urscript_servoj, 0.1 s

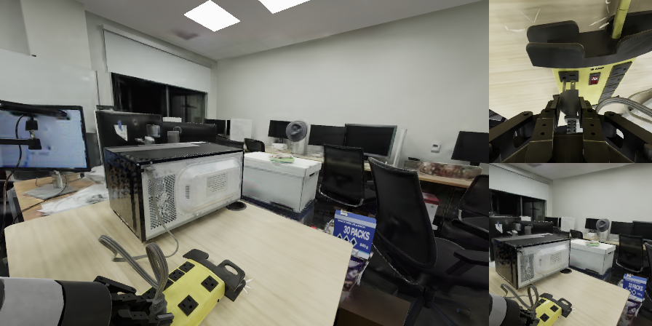R joints -268 -80 144 -149 -44 94, 325 -315 90, 72 9 -69, 1 99 14, 22. Camera 223 -531 376, 80 56 -22, 59 -81 6
servoj([-4.6704, -1.4049, 2.5206, -2.6077, -0.7647, 1.6457])
rq_move(190)

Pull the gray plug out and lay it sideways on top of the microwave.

servoj([-4.6724, -1.4497, 2.5057, -2.5503, -0.7646, 1.6427])
rq_move(254)
